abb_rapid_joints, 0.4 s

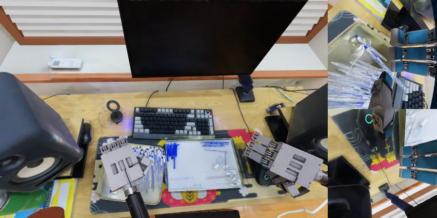R joints 114 -83 42 100 37 -26 136, 422 -169 85, 41 -22 -88, -83 -50 -26, 42, tips -99 -61 139, -103 -117 138, -76 -133 134, -50 -148 131. L joints -119 -77 -3 87 -123 104 -93, 451 361 61, 5 19 -98, 57 80 18, 1, tips -98 75 129, -83 90 116, -51 92 98, -26 106 88. Camera 303 252 722, 49 -6 -87, -4 -100 5
T_ROB_R: MoveAbsJ [114.3,-82.7,42.0,100.0,36.7,-25.7,135.9], vmax, fine, tool0;
T_ROB_R: g_MoveTo 41.5;
T_ROB_R: Set_thumb [-99.2,-61.1,138.9];
T_ROB_R: Set_index [-102.8,-116.6,138.0];
T_ROB_R: Set_middle [-76.4,-132.6,134.5];
T_ROB_R: Set_ring [-50.1,-148.5,131.2];
T_ROB_L: MoveAbsJ [-119.3,-76.6,-2.5,86.5,-122.9,103.9,-92.7], vmax, fine, tool0;
T_ROB_L: g_MoveTo 0.5;
T_ROB_L: Set_thumb [-98.2,75.1,128.9];
T_ROB_L: Set_index [-83.3,89.7,116.3];
T_ROB_L: Set_middle [-51.1,92.5,98.3];
T_ROB_L: Set_ring [-25.8,106.1,87.9];

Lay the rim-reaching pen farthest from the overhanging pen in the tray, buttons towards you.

T_ROB_R: g_MoveTo 42.8;
T_ROB_R: Set_thumb [-99.1,-61.3,138.7];
T_ROB_R: Set_index [-102.5,-116.2,137.8];
T_ROB_R: Set_middle [-76.4,-132.5,134.4];
T_ROB_R: Set_ring [-50.1,-148.4,131.2];
T_ROB_L: MoveAbsJ [-113.7,-76.1,-8.1,82.8,-122.0,115.8,-96.4], vmax, fine, tool0;
T_ROB_L: g_MoveTo 0.0;
T_ROB_L: Set_thumb [-98.5,74.8,129.1];
T_ROB_L: Set_index [-83.7,90.3,116.9];
T_ROB_L: Set_middle [-51.1,92.5,98.2];
T_ROB_L: Set_ring [-25.8,106.1,87.7];
